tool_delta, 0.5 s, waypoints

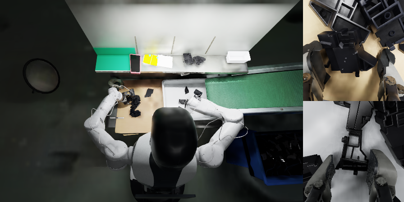R 380 1308 394, 20 93 31, 83 1 -56, 44. L -234 1309 424, 34 93 11, 29 1 -96, 68. Camera 1325, -1 95 30, 100 1 0

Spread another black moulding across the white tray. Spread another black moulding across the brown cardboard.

R507494483512496465456 L502496478500500500460
